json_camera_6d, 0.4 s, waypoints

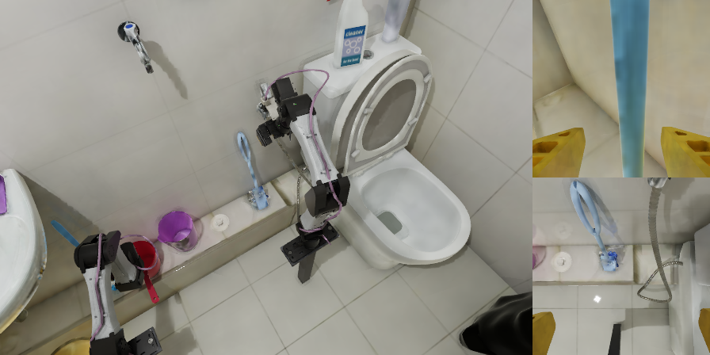R 37 -151 1067, -20 13 97, 85 -47 24, 94. L -653 338 1230, -98 2 19, 11 -73 68, 50. Camera 1368, -5 -55 -84
{"right": {"position": [0.037, -0.151, 1.067], "rotation": [-0.486, -0.874, 0.018, 0.850, -0.468, 0.242], "gripper": 0.094}, "left": {"position": [-0.653, 0.338, 1.230], "rotation": [-0.155, -0.685, -0.712, 0.112, -0.728, 0.676], "gripper": 0.050}}

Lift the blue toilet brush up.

{"right": {"position": [0.037, -0.151, 1.067], "rotation": [-0.486, -0.874, 0.018, 0.850, -0.468, 0.242], "gripper": 0.094}, "left": {"position": [-0.654, 0.331, 1.233], "rotation": [-0.151, -0.684, -0.714, 0.128, -0.730, 0.672], "gripper": 0.050}}
